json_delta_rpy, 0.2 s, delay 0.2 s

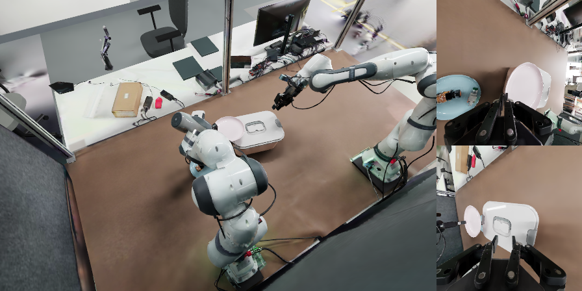R 497 -58 280, 6 55 -83, -10 -83 -55, 36. L 535 330 224, 5 -56 -83, 7 -82 56, 3. Camera -68 648 1243, 45 -25 -86, -49 -87 0

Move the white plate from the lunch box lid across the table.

{"right": {"grip": 0.43}, "left": {"position": {"x": 8.1, "y": 49.9, "z": -15.9}, "rotation": {"roll": 0.2, "pitch": -0.3, "yaw": -0.6}, "grip": 0.00}}
